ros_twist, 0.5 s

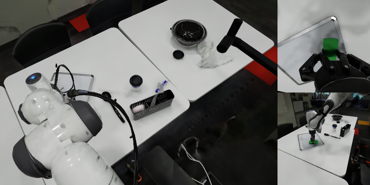R 698 -3 34, 0 -1 -100, -33 94 -1, 51. Camera 74 -67 998, 39 -32 -86, -64 -77 0

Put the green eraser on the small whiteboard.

twist: {linear: {x: 0.000, y: -0.001, z: -0.001}, angular: {x: 0.00, y: 0.00, z: 0.00}}
gripper: {position: 0.011}
